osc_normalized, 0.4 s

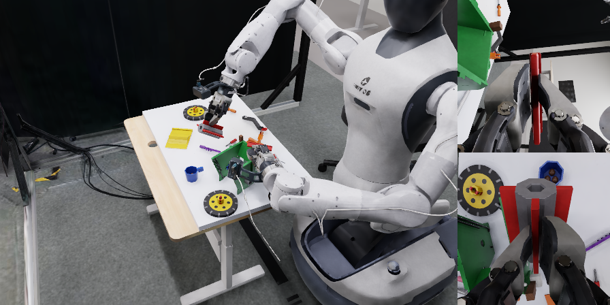R 491 -312 232, 57 19 -80, 12 -98 -15, 6. L 409 -131 225, -10 -99 -6, -14 -5 99, 6. Camera 880 695 971, -32 -71 -63, -91 41 0

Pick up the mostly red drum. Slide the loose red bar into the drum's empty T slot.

[-0.050, 0.094, 0.070, 0.418, -0.012, -0.208, 1.00, -0.001, -0.001, 0.009, -0.001, -0.008, -0.003, 1.00]
